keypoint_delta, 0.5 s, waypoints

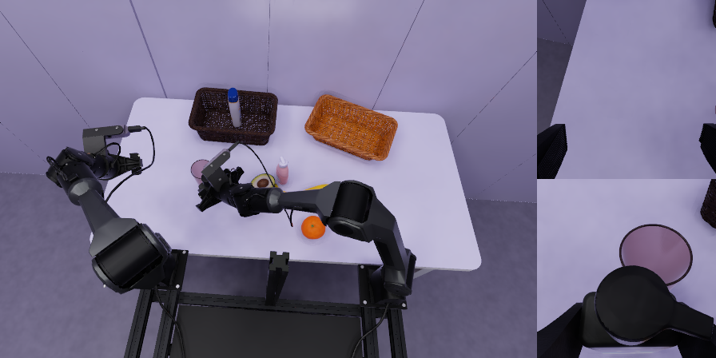R -152 837 426, -54 68 50, 67 -2 75, 61. L -382 738 425, -7 87 48, 99 0 16, 98. Camera 953, 2 88 47, 100 -2 0

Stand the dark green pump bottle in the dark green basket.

R499490501526496533471498472 L500500500504500501496500499
